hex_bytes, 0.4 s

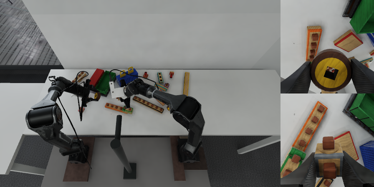R -109 749 462, -42 87 27, -22 -39 90, 31. L -266 765 478, 59 79 19, 3 -26 97, 51. Camera 889, 0 84 54, 100 0 0

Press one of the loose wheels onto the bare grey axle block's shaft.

8058058038047FF80FFFF5E77288896BF65F533E3F
